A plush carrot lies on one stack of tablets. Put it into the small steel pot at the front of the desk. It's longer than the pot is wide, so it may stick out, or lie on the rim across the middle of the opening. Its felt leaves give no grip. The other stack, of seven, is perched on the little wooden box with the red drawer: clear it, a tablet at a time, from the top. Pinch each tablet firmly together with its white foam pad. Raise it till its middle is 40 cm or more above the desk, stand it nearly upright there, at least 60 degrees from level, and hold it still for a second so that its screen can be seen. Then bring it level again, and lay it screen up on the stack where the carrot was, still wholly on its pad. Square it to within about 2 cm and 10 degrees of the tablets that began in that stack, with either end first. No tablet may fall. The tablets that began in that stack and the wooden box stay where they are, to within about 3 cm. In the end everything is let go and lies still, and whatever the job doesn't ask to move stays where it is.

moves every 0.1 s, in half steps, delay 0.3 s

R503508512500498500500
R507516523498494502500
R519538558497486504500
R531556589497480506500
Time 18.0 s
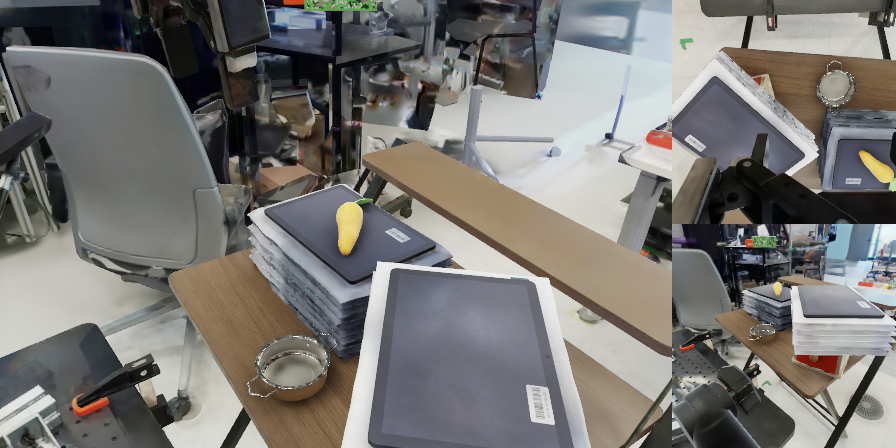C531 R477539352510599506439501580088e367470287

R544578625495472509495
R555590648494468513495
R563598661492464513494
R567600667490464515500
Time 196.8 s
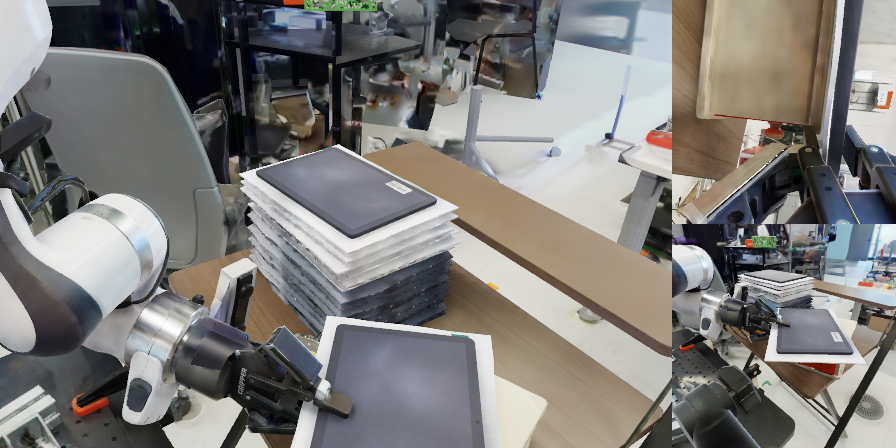C531 R503616347593520468520402497019e400492363

R500484514500494488485
R504466514497494478486
R506448513496494468487
R508422513494496454487
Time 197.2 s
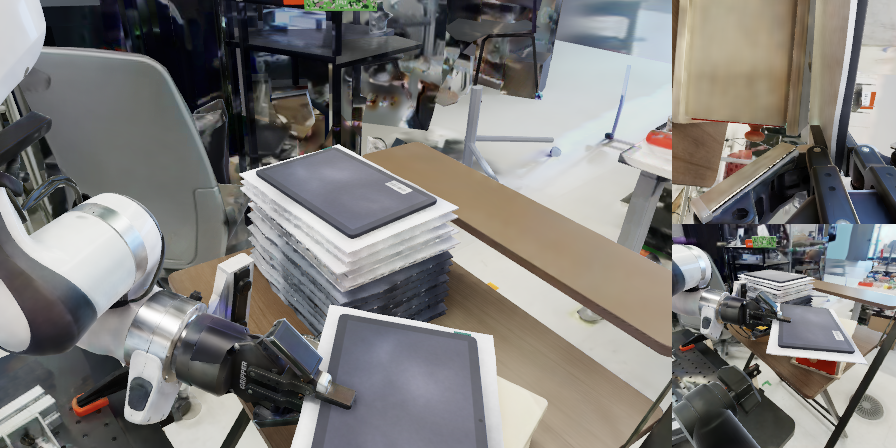C531 R503613347594516469516401498013e399492363

R506400513493496442490
R498384518490494435490
R493378527489492431490
R484364548489486427490
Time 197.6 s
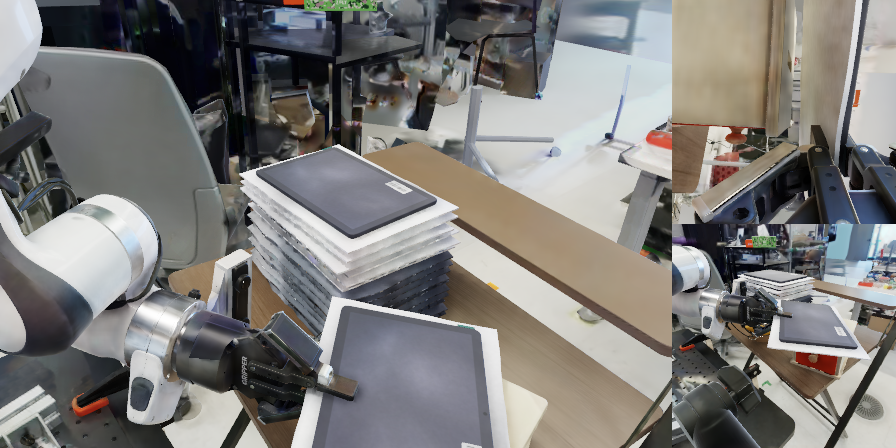C531 R504607346595505468505400500013e397493364

R478352567490482425490
R468334597492474422490
R460320616492470422490
R445312624496466422490
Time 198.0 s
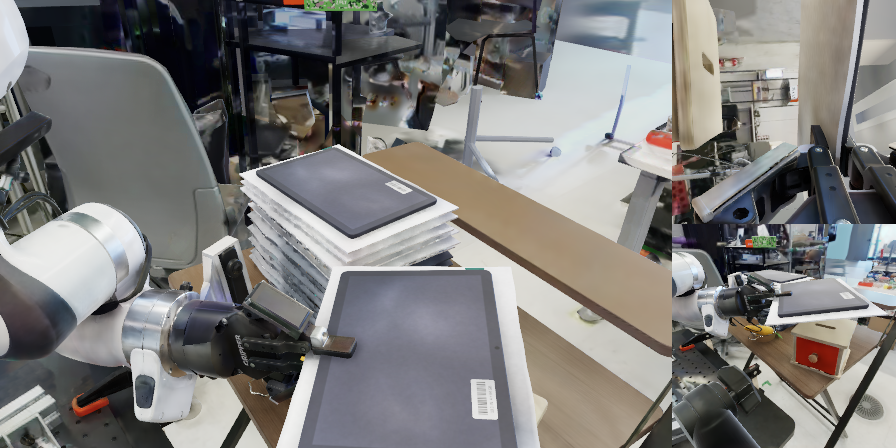C531 R503591348593477470477403505013e391497368

R433310623498466422490
R418316619502464421490
R406322615502464421490
R393334608504464421490
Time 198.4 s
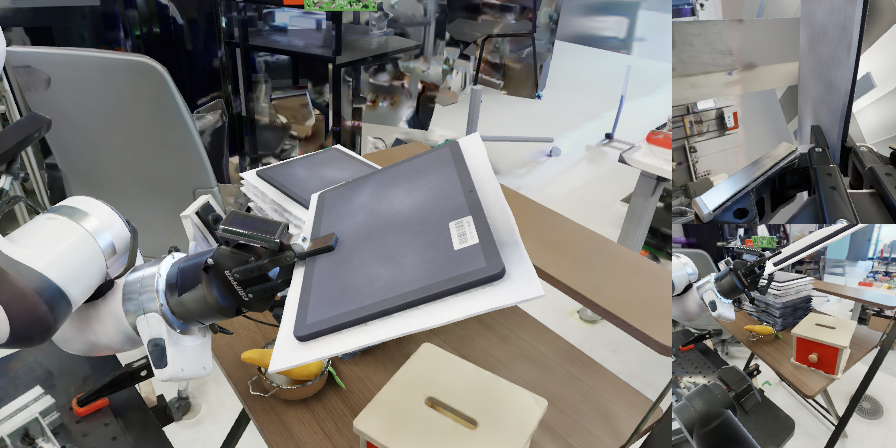C531 R498568361584448482448415503013e384498369

R384342601506462421490
R382364589507464425490
R383380577509464428490
R399410561509470440490
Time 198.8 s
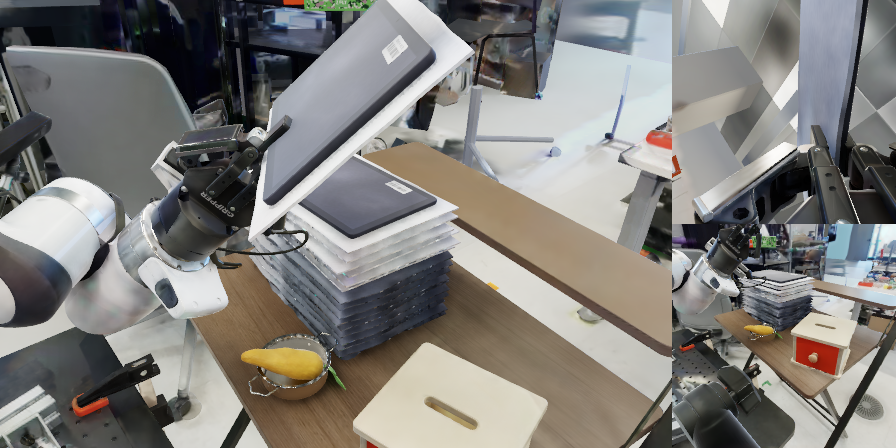C531 R487545374565425490424435494013e377499369

R415434549506474453490
R436458538504480465490
R451470530503484473490
R459478527503486477490
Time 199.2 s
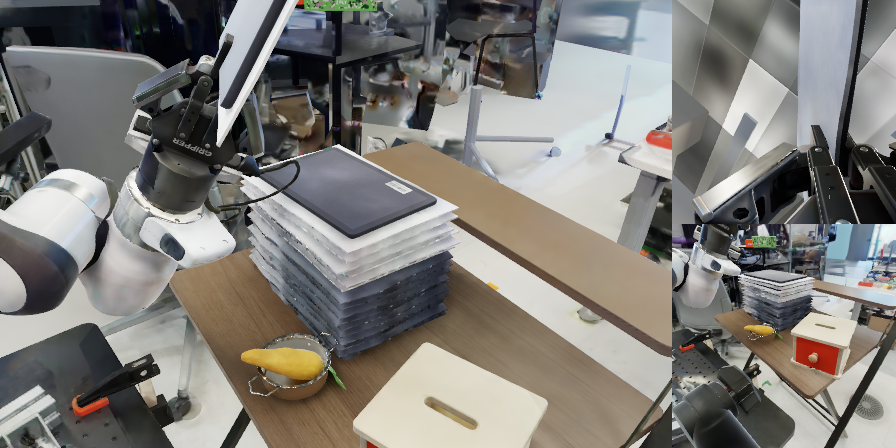C531 R476532380547412493412455484013e373501369

R463478525503488479490
R465480525504488481490
R465480525504488481490
R471484522502490486490
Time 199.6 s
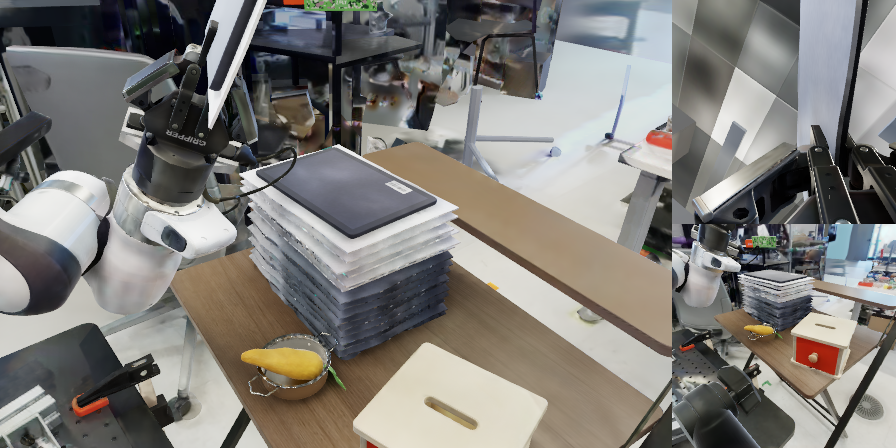C531 R474530381543410494411458482013e371503370

R478492517501494490490
R489496507499496494490
hold
R504500498
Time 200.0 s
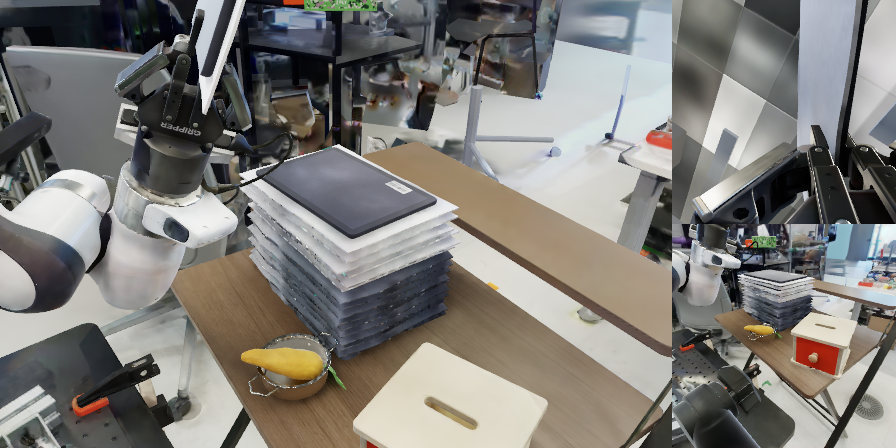C531 R470528384537407495409465477013e370505371

R505500495
R505500495
R505500495
R505502495
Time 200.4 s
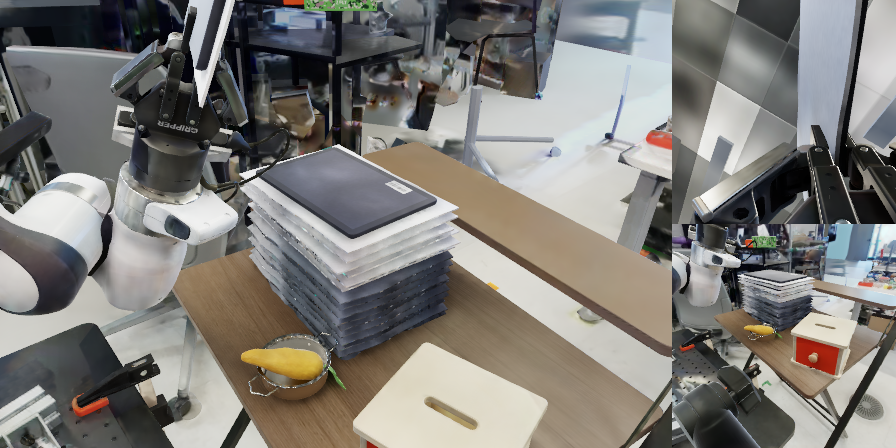C531 R469528385535406496409467477013e368506372

R506502497
R506502497
R504502498
R504502498
hold
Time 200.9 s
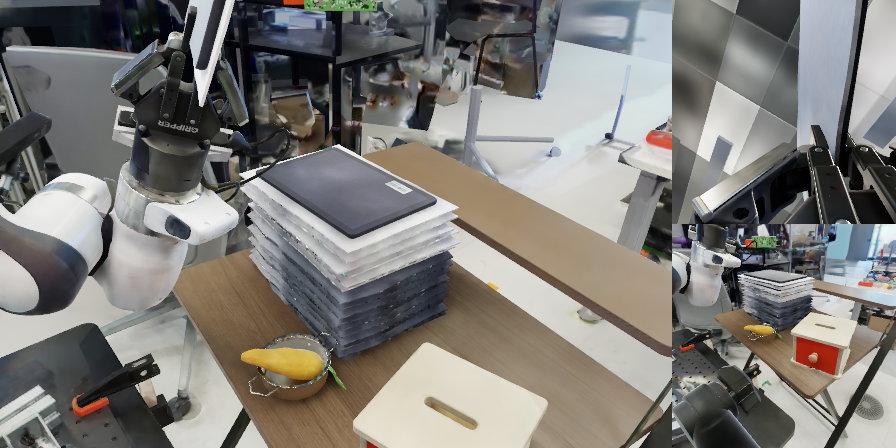C531 R469528385535406496409467477013e368507372

hold
hold
hold
hold
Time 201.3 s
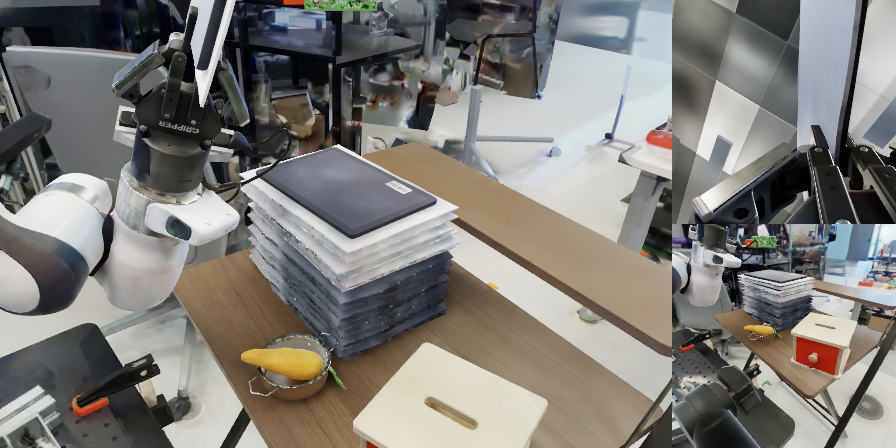C531 R470528384535406496409467477013e369506372

hold
hold
hold
hold
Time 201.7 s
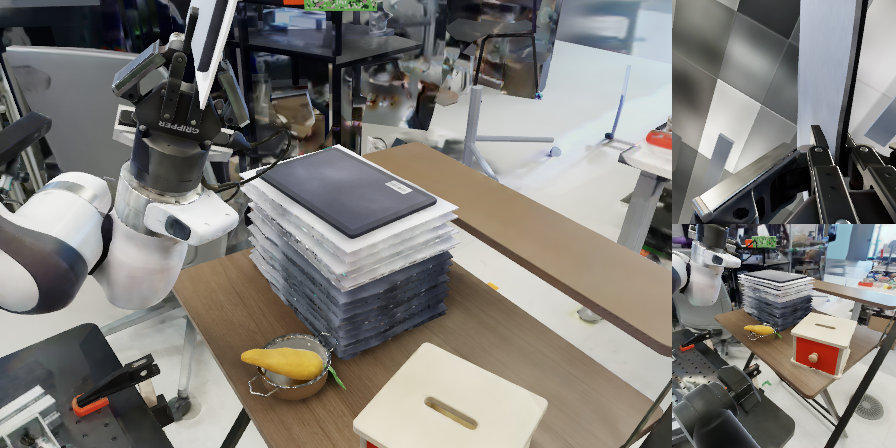C531 R470528384536407495409466477013e369506372

hold
R509502507499500504490
R518506512497498510490
R538516527493494521490
R556522543490490532490
R572536561483486544490
R582546572480484553490
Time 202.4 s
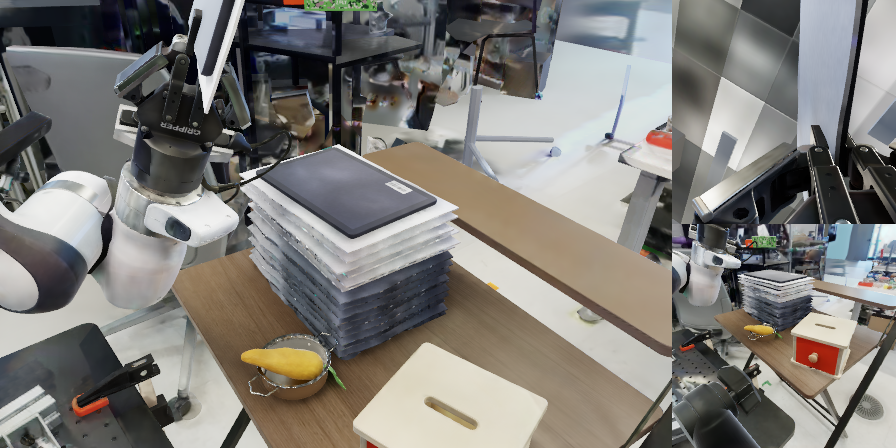C531 R472529385540408495410463476013e370504371

R580556579479484557490
R575564581477484557490
R563574583475484558490
R553582584473482556490
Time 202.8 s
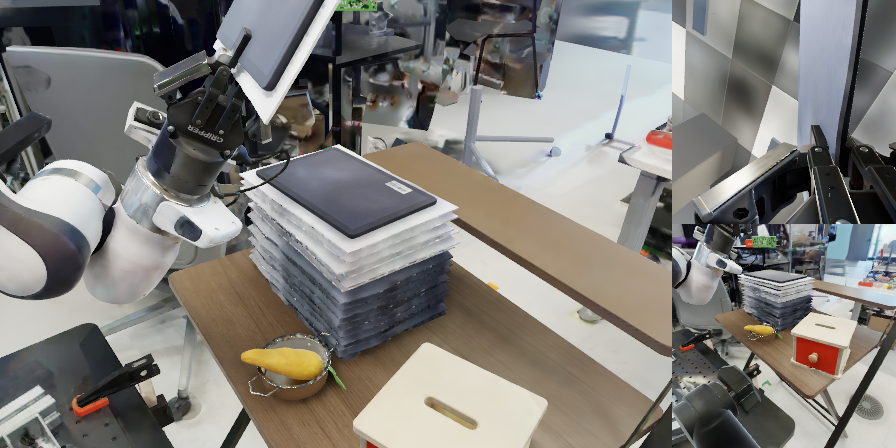C531 R483537395560420507425441472013e372499367

R539590586471482554490
R529594585468482552490
R517600585466482553490
R507606584464482551490
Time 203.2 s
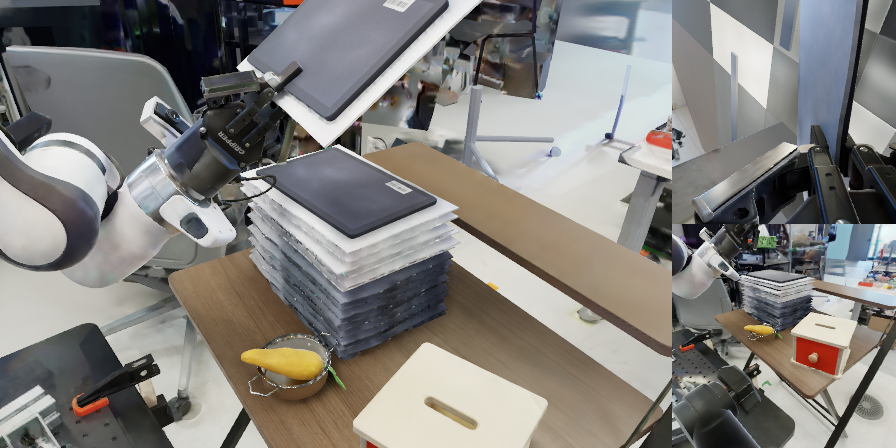C531 R492550408580444522449418473013e376491362

R496608581464482549490
R490608580463484545490
R487600570465486541490
R490594562468486534490
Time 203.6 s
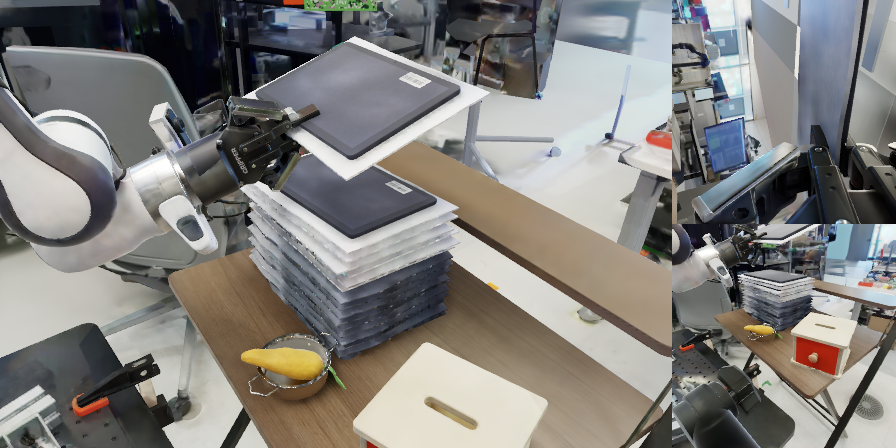C531 R494568419589473537478404483013e380486357

R496580547471490528490
R505570536474492521490
R507558527478494515490
R509550523481496510490
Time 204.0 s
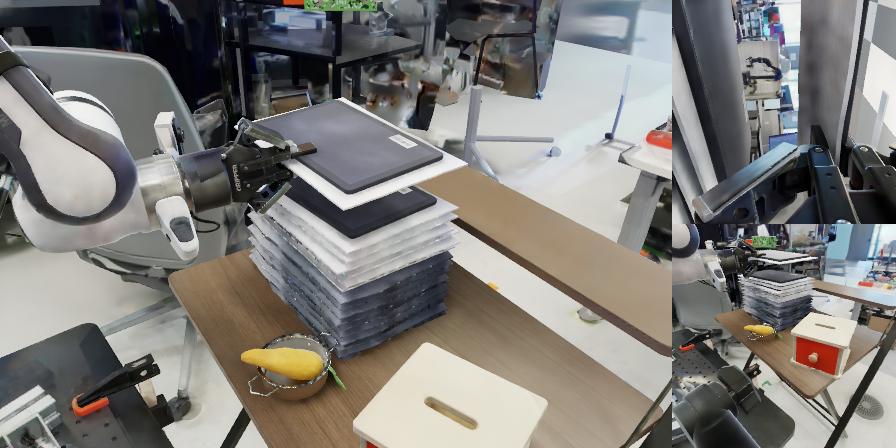C531 R492583427590498544500400495013e384484356

R506540519483496506490
R504534520484496502490
R502526518486494500490
R502522518488494500490
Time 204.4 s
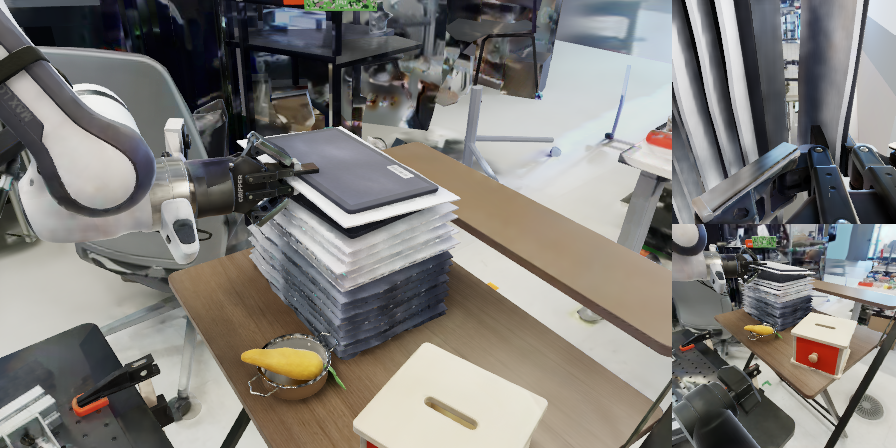C531 R492590428589509544510400501013e387485356

R502520516490494497490
R502522516490494497490
R502518516486496502514
R504514516484496504514
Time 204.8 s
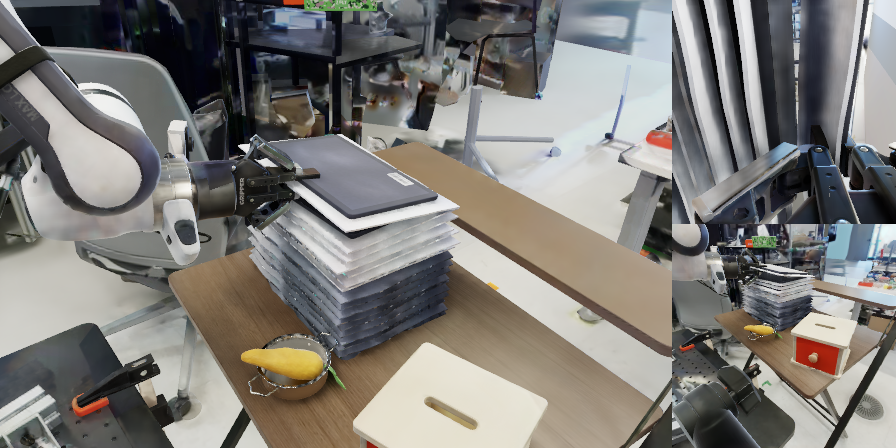C531 R493591428589511544511401502013e387485356

R502510516478494517519
R502506512471494526510
R495504505468494532500
R490502497466494535500
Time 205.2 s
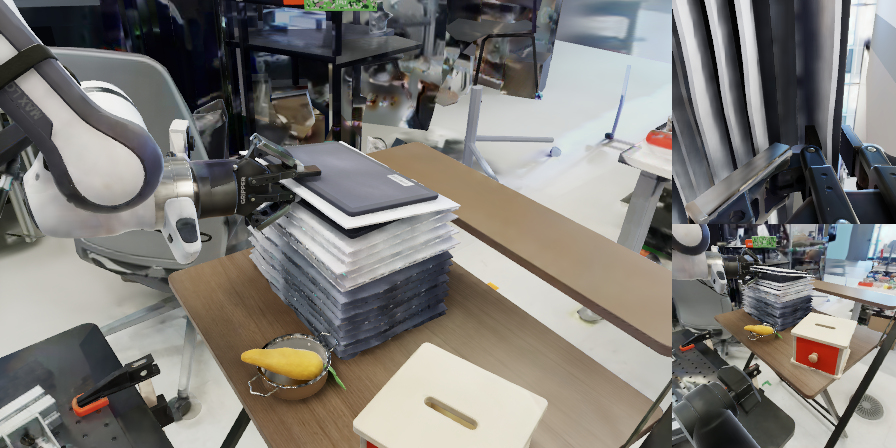C531 R493592429589514544513401505028e388484355

R476508487470494530500
R465516480473494526500
R456524473476496521500
R450532470476498521500
